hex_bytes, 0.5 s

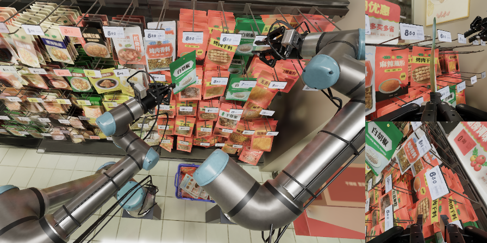R 296 421 599, -54 51 67, 25 -66 71, 30. L -29 550 517, 73 9 68, 69 0 -73, 1. Camera 1941, 2 85 53, 100 -2 0

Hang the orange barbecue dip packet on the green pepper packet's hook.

71973180782B8D8983A8C800800800800800800FFF
